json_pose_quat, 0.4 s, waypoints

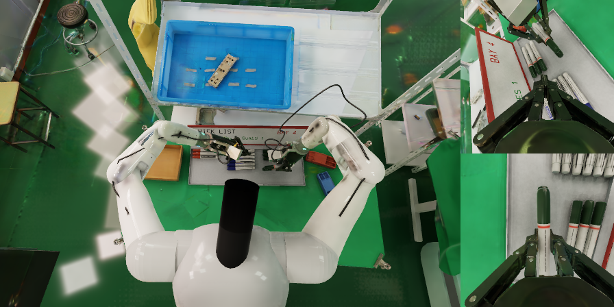R 380 -233 57, -9 22 -97, 99 11 -6, 17. L 420 -79 152, 3 -75 -66, -82 36 -44, 0. Camera 32 10 1247, 33 -1 -94, 1 -100 1
{"right": {"position": [0.380, -0.233, 0.057], "rotation": [0.108, -0.664, -0.738, -0.055], "gripper": 0.017}, "left": {"position": [0.420, -0.079, 0.152], "rotation": [0.179, 0.426, -0.806, 0.370], "gripper": 0.000}}

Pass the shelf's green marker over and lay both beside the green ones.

{"right": {"position": [0.373, -0.235, 0.045], "rotation": [0.115, -0.705, -0.699, -0.030], "gripper": 0.000}, "left": {"position": [0.434, -0.106, 0.105], "rotation": [0.020, 0.201, -0.915, 0.350]}}
